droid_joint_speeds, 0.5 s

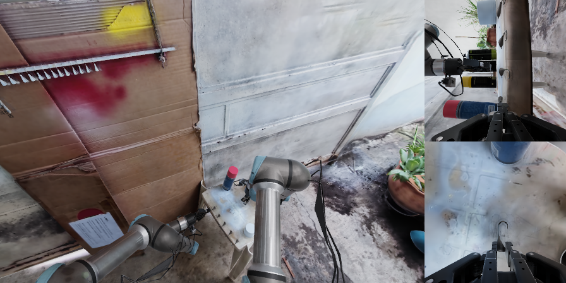R joints 79 -9 79 -153 -85 126, 632 -262 35, -11 12 -99, 68 -72 -16, 17. L joints 64 42 32 -245 -124 -84, 583 -2 22, 49 -86 -13, -6 12 -99, 2. Camera -40 -14 1371, 68 -1 -73, -2 -100 0

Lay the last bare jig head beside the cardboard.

[0.00, 0.00, 0.00, 0.00, 0.00, -0.01, 1.00, 0.00, -0.01, 0.01, -0.01, 0.00, 0.00, 1.00]
